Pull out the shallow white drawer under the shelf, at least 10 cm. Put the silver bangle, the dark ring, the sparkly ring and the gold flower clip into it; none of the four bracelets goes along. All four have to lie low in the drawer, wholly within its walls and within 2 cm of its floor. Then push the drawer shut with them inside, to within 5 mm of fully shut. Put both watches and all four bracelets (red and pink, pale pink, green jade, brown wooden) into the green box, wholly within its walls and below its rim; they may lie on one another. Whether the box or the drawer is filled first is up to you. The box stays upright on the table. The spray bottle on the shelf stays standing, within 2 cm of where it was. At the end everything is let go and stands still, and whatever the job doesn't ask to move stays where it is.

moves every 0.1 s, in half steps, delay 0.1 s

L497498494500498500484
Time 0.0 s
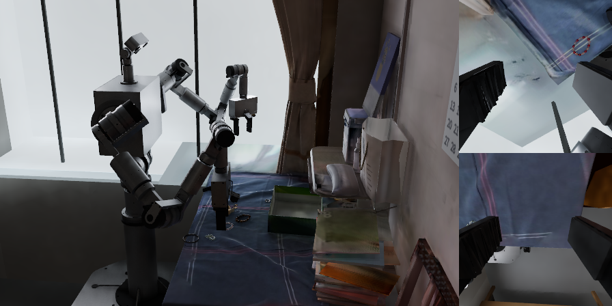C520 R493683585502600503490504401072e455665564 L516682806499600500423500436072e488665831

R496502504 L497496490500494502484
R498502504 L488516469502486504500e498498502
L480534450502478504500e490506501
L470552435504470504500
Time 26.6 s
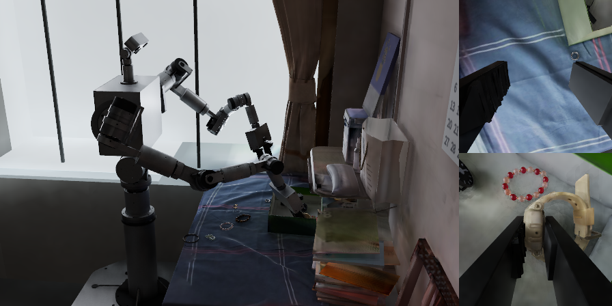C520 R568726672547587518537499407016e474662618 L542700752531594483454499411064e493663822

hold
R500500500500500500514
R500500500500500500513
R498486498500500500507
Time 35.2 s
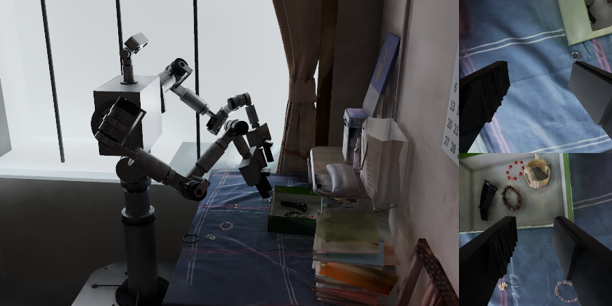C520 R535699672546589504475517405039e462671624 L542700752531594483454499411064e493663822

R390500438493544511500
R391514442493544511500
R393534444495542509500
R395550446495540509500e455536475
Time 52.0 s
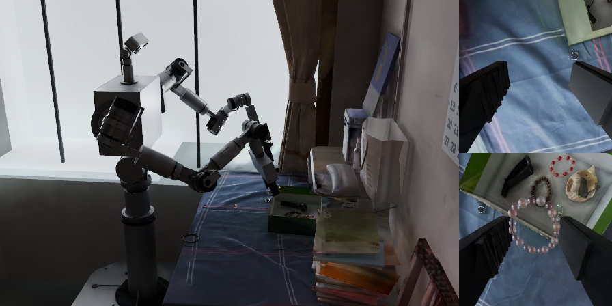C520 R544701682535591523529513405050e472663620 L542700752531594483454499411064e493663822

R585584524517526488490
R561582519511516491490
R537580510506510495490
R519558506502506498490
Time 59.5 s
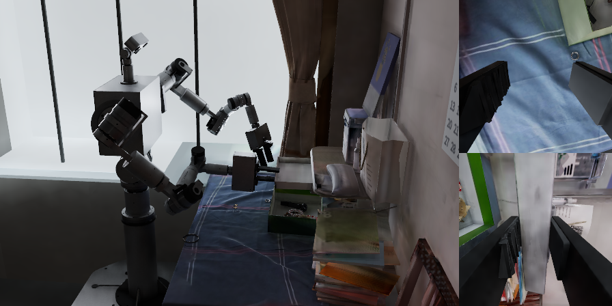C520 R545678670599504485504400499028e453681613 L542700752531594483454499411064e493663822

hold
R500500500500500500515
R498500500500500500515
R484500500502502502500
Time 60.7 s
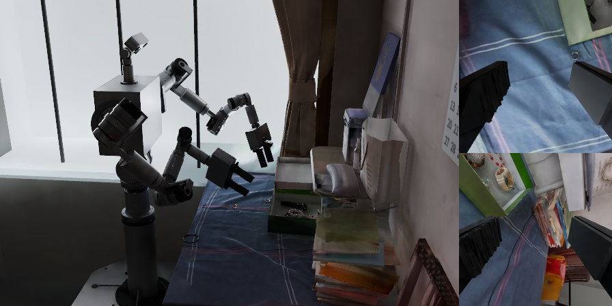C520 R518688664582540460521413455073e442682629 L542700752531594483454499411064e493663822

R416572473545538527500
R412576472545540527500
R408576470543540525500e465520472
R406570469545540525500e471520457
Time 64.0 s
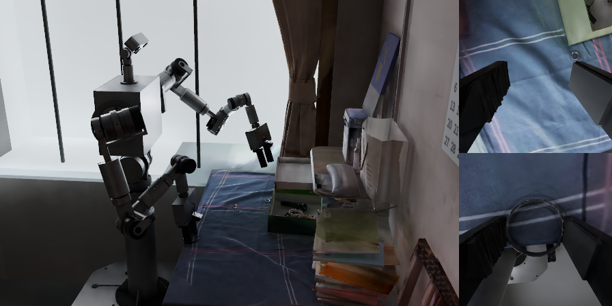C520 R463732646513599497478500402058e415691599 L542700752531594483454499411064e493663822

hold
hold
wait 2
R506488503
R513476507
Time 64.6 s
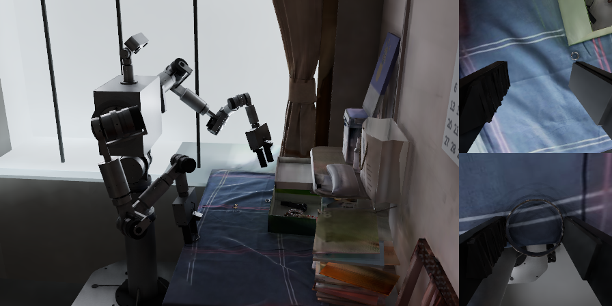C520 R464731646513599497478500402058e416691600 L542700752531594483454499411064e493663822

R538452516503500494490
R559434525505500491490
R578424527505498487490e601482525
R594414527506494483490e613472517
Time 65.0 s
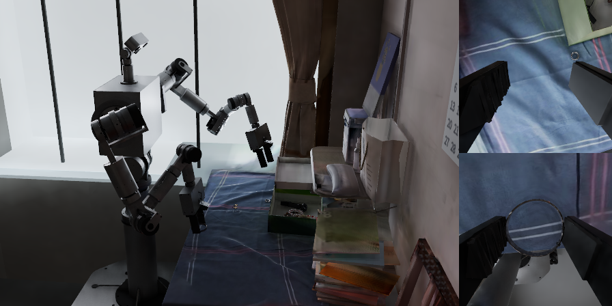C520 R471722648516599498478502402058e425690604 L542700752531594483454499411064e493663822

R599412523508492481490
R599412521510494479490
R597414517510494479490
R596416513508492479490
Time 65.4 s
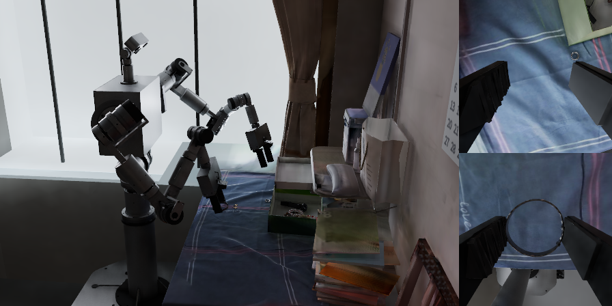C520 R493702655531595507485512402058e447683609 L542700752531594483454499411064e493663822

R598416511508492479490e574456494
R598416511510492479490e569456488
R598416509510492479490
R598418509508492479490
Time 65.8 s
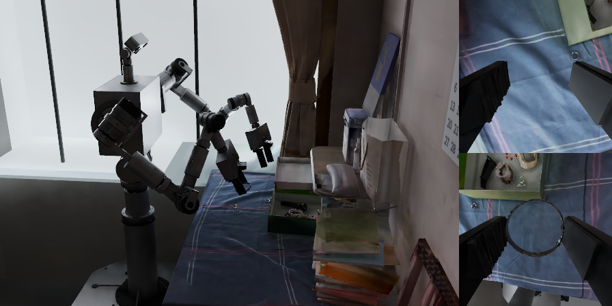C520 R514684657544588515494520402058e462674608 L542700752531594483454499411064e493663822

R600420509506492483490
R600422509506494485490
R598438515505494487490
R595454517503494492490
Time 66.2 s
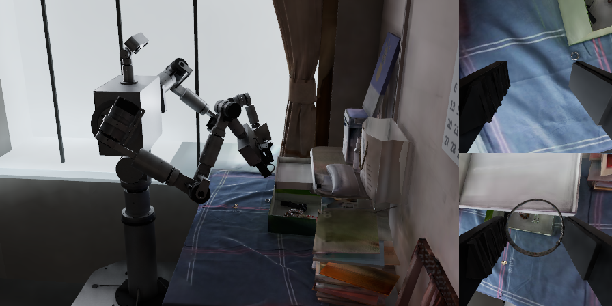C520 R536667660554581522502525403058e472664609 L542700752531594483454499411064e493663822

R577486519
R557518520498500502490e505488528
R540546518e493506525
R526560517498500504490
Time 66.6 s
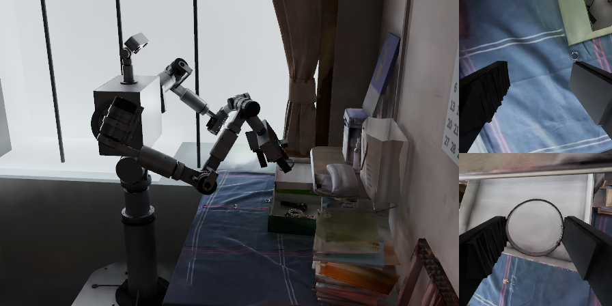C520 R552666663556580523504525403058e477659611 L542700752531594483454499411064e493663822

R513548507
R506530503
R502514502
hold
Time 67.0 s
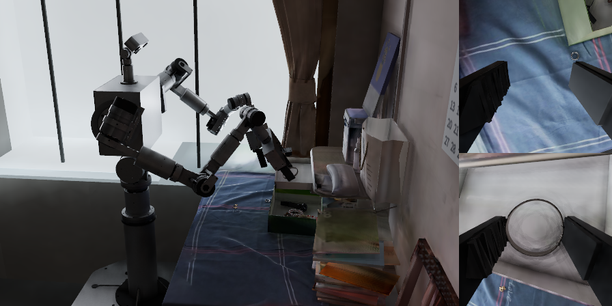C520 R555675664554581523504524403058e475661612 L542700752531594483454499411064e493663822

hold
hold
R500500500500500500514 L489498493500500502469
R500500498500500500513 L478494486500502502469
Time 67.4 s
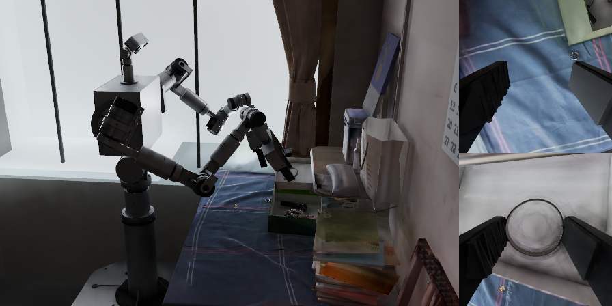C520 R555675664554581522504524403060e475661612 L542700752530594483454499411052e493663821

R496488496500500500509 L448506468502508502493
R493476495 L422522453502512504500
R482456480498498496500 L405532441502516504500
R470442465496494496500e507490493 L392540436502518504500
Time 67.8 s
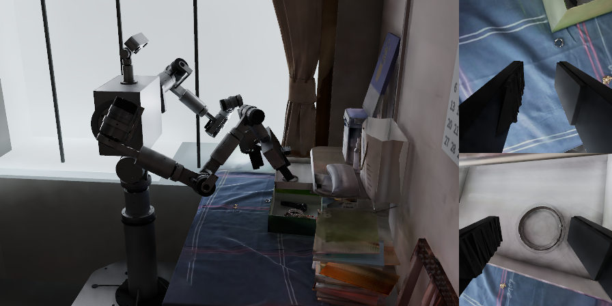C520 R553672664554581522505524403071e475661612 L529703744528595483449499414032e491666816

R457456441490490499500e506494479 L386544433502518504500e458544446
R445472422486488502500 L386544435505518506500e455542441
R443490406483488508500 L383542431503520506500
R444502398481488512500 L385540431503520506500
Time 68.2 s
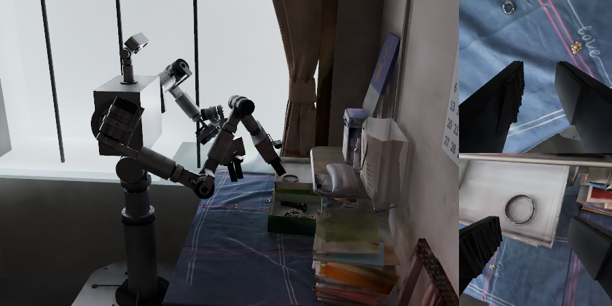C520 R542664650551584520513515402071e477659606 L505712730522596482438500422032e483674805

R448502395482488514500 L386544435505518506500
R452500395482490516500 L390544436502516504500
R464498412485492514500 L407542446502514504500
R474500429489494511500 L423540457502512504500
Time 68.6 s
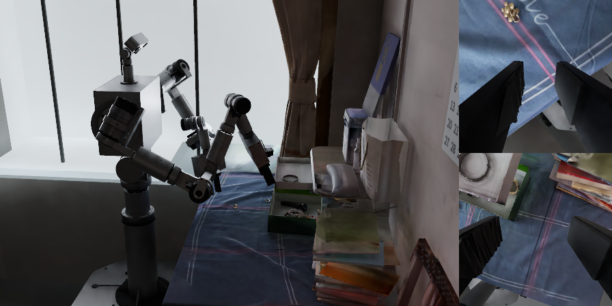C520 R530665628539591511521503402071e478657593 L481721716517597482428499431032e475678794

R483506458493498509500 L453534475502508502500
R494512479 L479526490e508494499
R497508490 L492514497e514492502
hold
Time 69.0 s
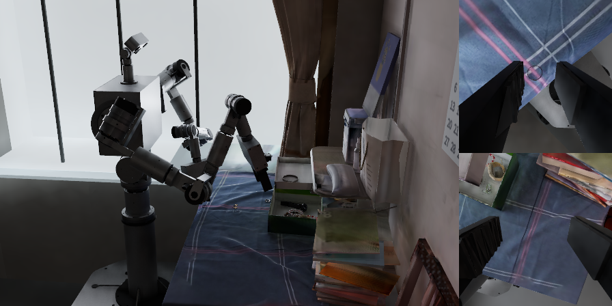C520 R527666619534594507522500402071e477656587 L472727712514597482425499434032e472679791

hold
hold
L508504499
L516508498498500500500
L510504499
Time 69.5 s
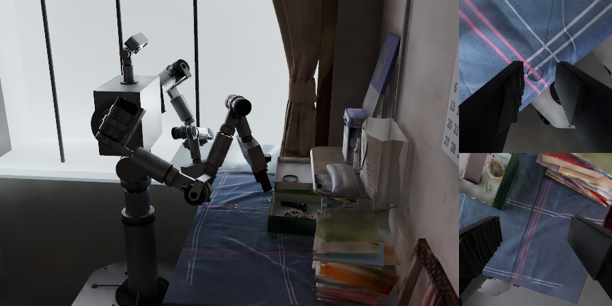C520 R527666618534594507522500402071e477656587 L473728711515597482425499434032e473679791

L504508502e517490506
L504516500e519490506
L504514500
L502510502
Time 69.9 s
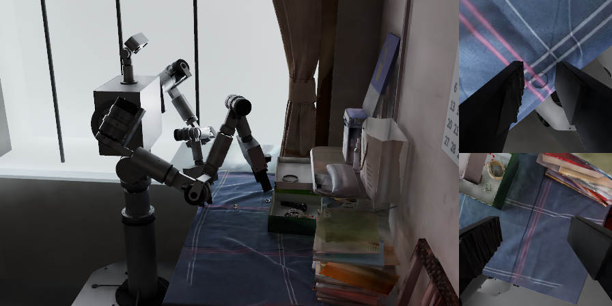C520 R527666619534594507522500402071e477656587 L474730711515597481425498434032e476678792

L500506502
L500504500
L500504500e516490500
L500504500e518488502
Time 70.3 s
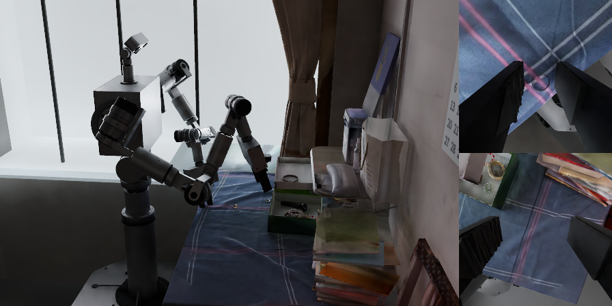C520 R527666619534594507522500402071e477656587 L474732711514597481425498434032e476677793

L502504500
L502502500
L500504500
L500504500
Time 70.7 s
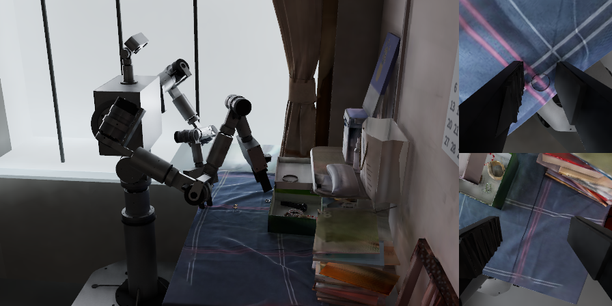C520 R527666619534594507522500402071e477656587 L474732711514597481425498434032e478676793

L500504500
L500504500e512492501
L500500500
hold
L500500500
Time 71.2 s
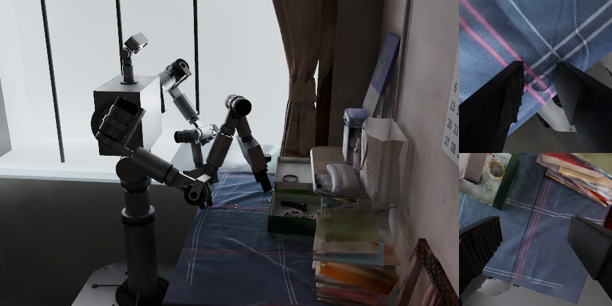C520 R527666619534594507522500402071e477656587 L474732711515597481425498434032e479675793

L498498500
L498496502
L498496502
hold
L500500500500500500467
L500502500500500500467
